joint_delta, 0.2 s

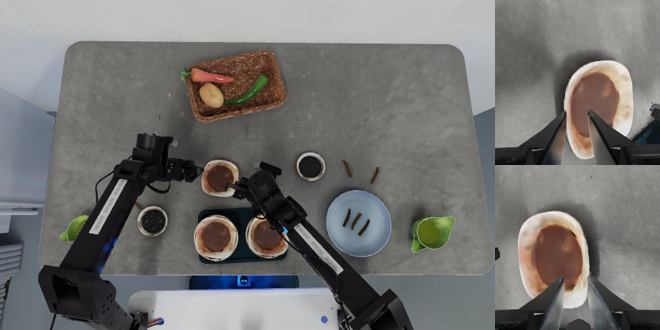R joints 34 111 75 -15 -9 56, 386 6 55, 38 48 -80, -20 -80 -57, 19. L joints -9 120 90 -43 34 -6, 431 128 56, 12 -59 -80, -19 -80 57, 19. Camera 303 -6 853, 18 -1 -98, -1 -100 1

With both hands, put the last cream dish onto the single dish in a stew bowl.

R500500500500499499501 L499500498500504497501
